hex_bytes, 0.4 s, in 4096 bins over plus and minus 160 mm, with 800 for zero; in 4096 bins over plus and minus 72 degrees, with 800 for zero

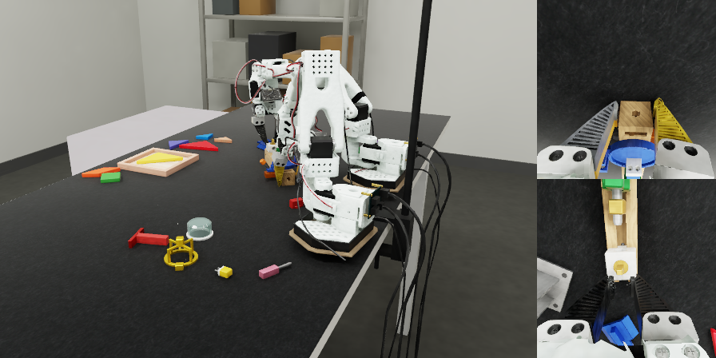R -4 298 1033, 9 99 -10, -98 7 -18, 8. L 35 322 882, -5 97 26, -98 0 -19, 25. Camera 340, 0 35 94, 100 0 0

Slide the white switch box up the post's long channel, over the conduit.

86A8098018268277EDEEF8027FE800800800800D52
